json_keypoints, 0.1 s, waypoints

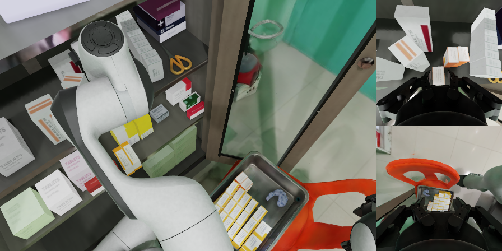R 335 -230 469, -1 1 -100, -100 1 1, 85. L 281 480 552, 16 41 -90, 96 -27 5, 47. Camera 19 31 1164, 41 28 -87, 57 -82 0
{"right": {"points": [335.6, -231.5, 588.6, 387.3, -230.6, 468.3, 282.3, -229.9, 468.9]}, "left": {"points": [261.6, 430.6, 659.7, 313.4, 471.0, 553.9, 249.2, 489.1, 550.5]}}

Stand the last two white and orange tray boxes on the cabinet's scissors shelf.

{"right": {"points": [335.9, -231.5, 589.1, 387.6, -230.7, 468.8, 282.7, -230.2, 469.5]}, "left": {"points": [245.0, 382.3, 685.4, 296.7, 422.7, 579.6, 233.1, 440.0, 575.7]}}
